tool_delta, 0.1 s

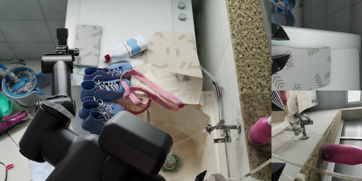R 291 1146 266, 42 28 86, 90 -3 -43, 103. L -320 1408 946, 0 74 67, 100 0 0, 33. Camera 1446, 0 89 46, 100 0 0

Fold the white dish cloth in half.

L495500504500500500499
